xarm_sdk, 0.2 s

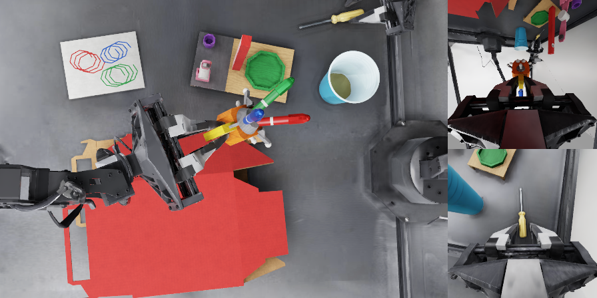R 328 -335 21, -11 60 -79, 98 21 2, 28. L 58 -43 262, 35 -86 -38, 93 37 2, 12. Camera 1 -9 867, 6 -7 -100, -2 -100 7
right.set_servo_cartesian([328.1, -335.5, 20.8, 178.9, -38.0, 102.6])
right.set_gripper_position(419)
left.set_servo_cartesian([58.2, -42.8, 261.7, 176.4, 67.7, 108.4])
left.set_gripper_position(178)

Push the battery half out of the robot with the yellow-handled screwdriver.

right.set_servo_cartesian([322.1, -331.4, 16.6, 179.8, -38.0, 102.4])
right.set_gripper_position(434)
left.set_servo_cartesian([58.3, -42.9, 261.7, 176.2, 67.7, 108.1])
left.set_gripper_position(0)
